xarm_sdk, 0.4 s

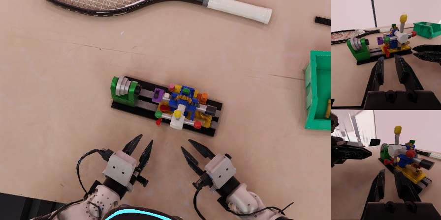R 256 -32 65, 56 82 -7, 83 -56 2, 19. L 243 62 85, 94 -31 -16, -31 -95 0, 22. Camera 81 -19 936, 27 6 -96, 22 -98 0
right.set_servo_cartesian([256.1, -31.8, 65.4, 165.1, -85.7, 70.6])
right.set_gripper_position(199)
left.set_servo_cartesian([243.3, 61.5, 84.6, -179.9, -80.7, -18.2])
left.set_gripper_position(230)

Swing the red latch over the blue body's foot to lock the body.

finish()
